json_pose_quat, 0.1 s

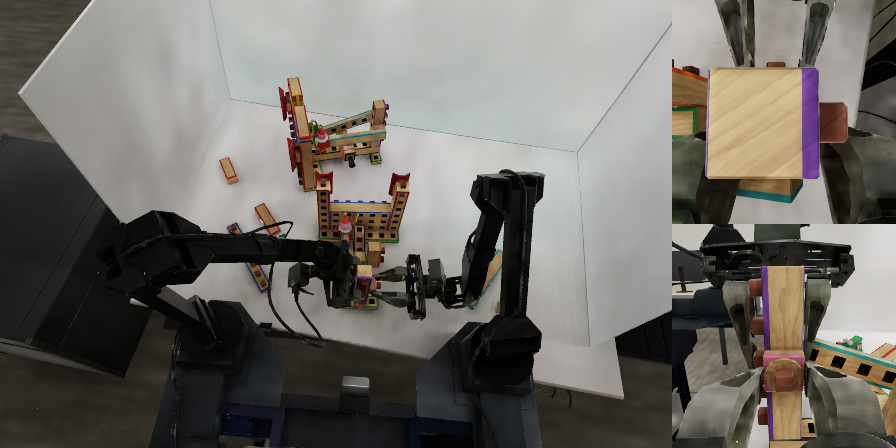R 146 -44 126, -5 100 2, 100 5 -1, 30. L 139 -5 129, 4 -49 -87, -100 -5 -1, 43. Camera -197 31 996, 50 3 -87, 7 -100 1
{"right": {"position": [0.146, -0.044, 0.126], "rotation": [0.518, -0.485, -0.506, -0.490], "gripper": 0.030}, "left": {"position": [0.139, -0.005, 0.129], "rotation": [0.171, 0.701, -0.666, 0.188], "gripper": 0.043}}

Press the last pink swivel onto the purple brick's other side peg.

{"right": {"position": [0.149, -0.042, 0.125], "rotation": [0.511, -0.480, -0.515, -0.494], "gripper": 0.000}, "left": {"position": [0.140, -0.007, 0.130], "rotation": [0.173, 0.701, -0.665, 0.190], "gripper": 0.000}}
